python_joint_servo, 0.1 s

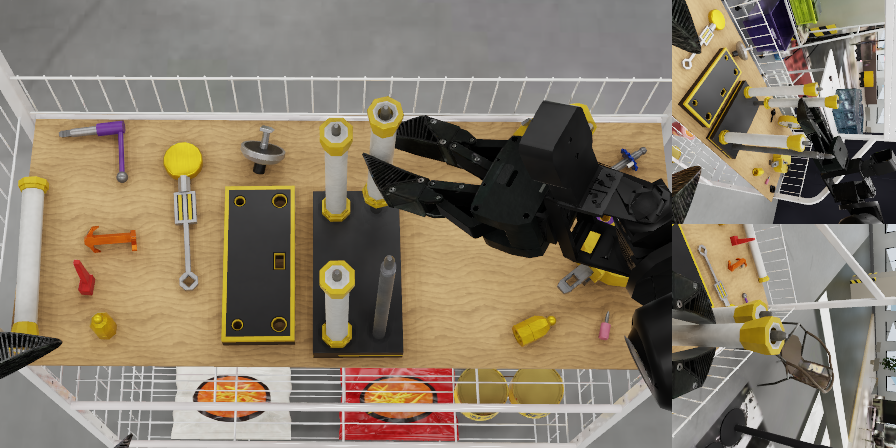R joints -35 -22 32 -79 -20 27 40, 628 -7 172, 46 81 -38, 87 -49 1, 18. L joints 29 44 15 -127 34 23 -38, 421 210 186, 60 -72 -34, -77 -64 0, 94. Camera 238 30 1025, 35 0 -94, 1 -100 0
right.servo_j([-0.614, -0.376, 0.562, -1.371, -0.355, 0.470, 0.703])
right.gripper.move(0.018)
left.servo_j([0.503, 0.770, 0.260, -2.208, 0.589, 0.409, -0.657])
left.gripper.move(0.094)

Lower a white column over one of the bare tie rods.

right.servo_j([-0.610, -0.373, 0.565, -1.356, -0.350, 0.458, 0.701])
right.gripper.move(0.015)
